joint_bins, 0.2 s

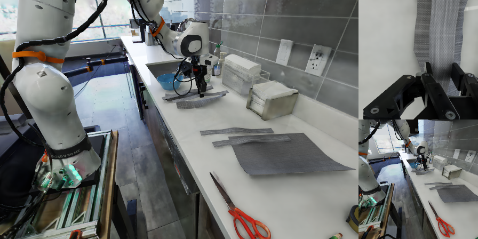R joints 32 25 -6 -112 2 141 28, 567 290 66, 6 2 -100, 4 100 2, 32. Camera 275 -537 475, 16 82 -55, 97 -22 -4

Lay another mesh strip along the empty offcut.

128 130 128 128 128 130 128 0
